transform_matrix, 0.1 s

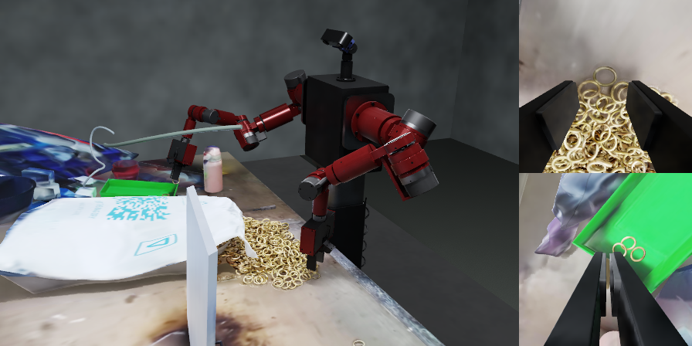R 590 -320 104, 38 19 -91, 23 -97 -11, 3. L 309 425 52, 2 -5 -100, 77 64 -1, 45. Camera 942 1678 847, -32 -88 -34, -94 34 0
right matrix: 0.898 0.226 0.379 0.590 0.165 -0.968 0.187 -0.320 0.409 -0.105 -0.906 0.104; gripper: 0.003
left matrix: -0.639 0.769 0.023 0.309 0.768 0.639 -0.045 0.425 -0.049 -0.012 -0.999 0.052; gripper: 0.045

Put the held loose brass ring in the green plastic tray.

right matrix: 0.896 0.210 0.392 0.608 0.170 -0.976 0.136 -0.342 0.411 -0.055 -0.910 0.090; gripper: 0.000
left matrix: -0.639 0.769 0.001 0.302 0.769 0.639 -0.002 0.435 -0.002 0.000 -1.000 0.029; gripper: 0.044
